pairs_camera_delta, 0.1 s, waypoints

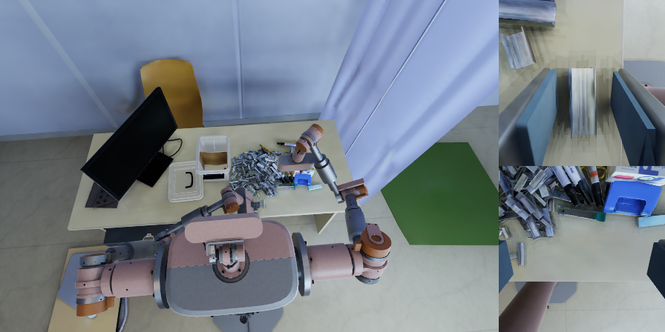R 191 25 1165, 2 33 94, 100 -8 0, 77. L 32 231 1303, 44 42 80, 8 87 -49, 29. Camera 1261, -2 -50 -87

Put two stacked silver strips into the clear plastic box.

R: position x=+0 y=-1 z=+0 grip=+1 | L: position x=+0 y=+0 z=+0 rotation rx=-0.4 ry=-0.4 rz=-0.3 grip=-29
